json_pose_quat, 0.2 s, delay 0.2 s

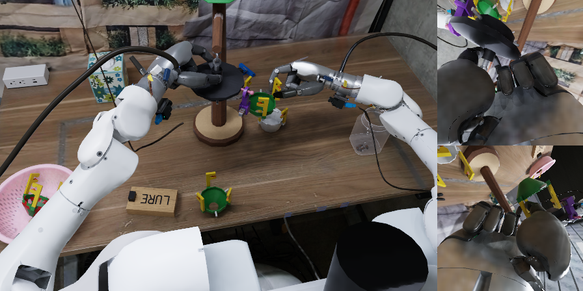R 546 -104 249, -19 86 -48, -97 -23 -2, 7, tips -70 -145 229, -69 -162 229, -35 -137 137, -14 -139 133, 0 -145 126. L 493 54 380, 13 -71 -69, 99 16 2, 22, tips -78 143 214, -77 175 215, -43 145 119, -22 148 117, -5 154 112. Camera -173 166 968, 61 -11 -78, -17 -99 0
{"right": {"position": [0.546, -0.104, 0.249], "rotation": [0.323, -0.679, 0.529, 0.394], "gripper": 0.007, "thumb": [-0.070, -0.145, 0.229], "index": [-0.069, -0.162, 0.229], "middle": [-0.035, -0.137, 0.137], "ring": [-0.014, -0.139, 0.133], "little": [0.000, -0.145, 0.126]}, "left": {"position": [0.493, 0.054, 0.380], "rotation": [0.306, 0.598, 0.697, -0.249], "gripper": 0.022, "thumb": [-0.078, 0.143, 0.214], "index": [-0.077, 0.175, 0.215], "middle": [-0.043, 0.145, 0.119], "ring": [-0.022, 0.148, 0.117], "little": [-0.005, 0.154, 0.112]}}

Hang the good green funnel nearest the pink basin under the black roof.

{"right": {"position": [0.547, -0.105, 0.249], "rotation": [0.323, -0.678, 0.529, 0.394], "gripper": 0.000}, "left": {"position": [0.494, 0.056, 0.381], "rotation": [0.267, 0.693, 0.603, -0.290], "gripper": 0.008, "ring": [-0.022, 0.148, 0.118]}}
